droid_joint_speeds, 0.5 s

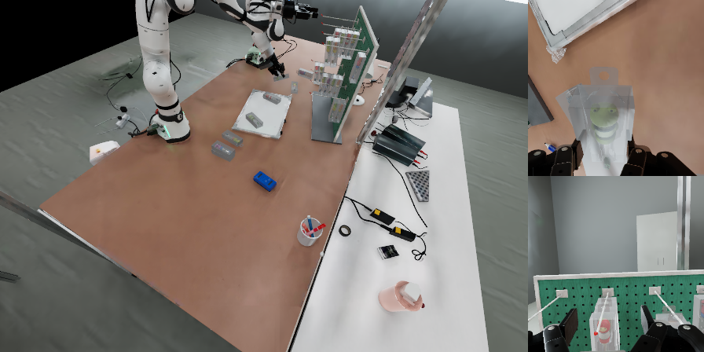R joints 44 14 18 -98 -115 134 119, 502 101 546, 94 34 -1, 34 -94 0, 72. L joints -23 1 -32 -159 77 143 -28, 283 277 83, 53 21 -82, -84 18 -51, 46. Camera 851 -1152 876, -24 55 -80, 88 47 6

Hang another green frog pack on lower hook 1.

[0.00, 0.00, 0.00, 0.00, 0.00, 0.00, 0.00, 0.20, 0.01, 0.02, 0.00, 0.10, 0.01, -0.10, -0.63, 0.92]
